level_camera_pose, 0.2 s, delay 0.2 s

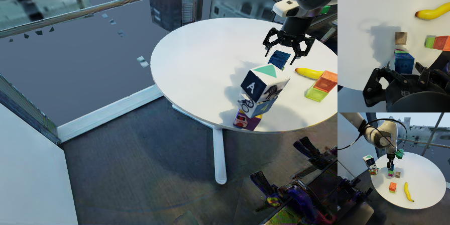R 408 399 560, 0 100 -2, 75 -1 -67, 88. Camera 539, -5 78 62, 100 6 0
R602600390500600498575499433088

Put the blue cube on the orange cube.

R602600390500600500575500434088
